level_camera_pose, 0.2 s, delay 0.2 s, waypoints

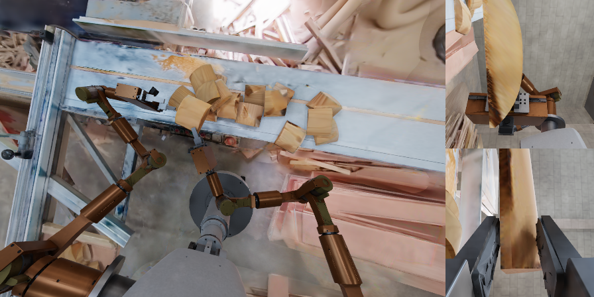R -150 562 73, -35 -4 94, -2 -100 -5, 18. L -257 552 174, 97 -5 -23, -5 -100 3, 79. Base. Head 12 46. Camera 762, -8 100 2, 100 8 0
R463640268465496594498400495018 L436638294597495477495400503079 B500500500 E500500

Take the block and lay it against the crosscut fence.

R464641269465496593498400495004 L438639293597496477496400503065
